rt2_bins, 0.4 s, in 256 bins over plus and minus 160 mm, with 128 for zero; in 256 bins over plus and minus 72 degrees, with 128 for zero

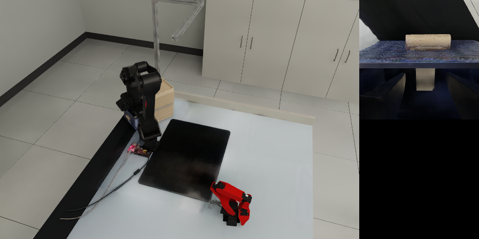R 141 132 37, -1 -1 -100, 61 79 -2, 48. Camera -892 -420 986, 73 23 -64, 31 -95 0

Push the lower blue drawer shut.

0 120 136 175 124 122 128 120
